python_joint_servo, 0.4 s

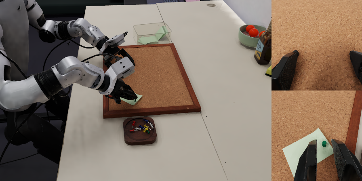R joints -35 -45 16 -7 57 54 -10, 370 -157 46, 73 26 -63, 33 -94 0, 21. L joints -30 12 -18 -3 -10 48 -17, 363 15 22, 66 -54 -52, -63 -77 0, 73. Camera 321 -738 549, 8 76 -64, 100 -10 0
right.servo_j([-0.602, -0.777, 0.280, -0.117, 0.995, 0.945, -0.172])
right.gripper.move(0.021)
left.servo_j([-0.526, 0.214, -0.308, -0.046, -0.166, 0.841, -0.300])
left.gripper.move(0.073)

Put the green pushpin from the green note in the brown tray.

right.servo_j([-0.611, -0.755, 0.307, -0.064, 0.949, 0.902, -0.143])
right.gripper.move(0.022)
left.servo_j([-0.523, 0.217, -0.321, -0.035, -0.162, 0.873, -0.300])
left.gripper.move(0.072)
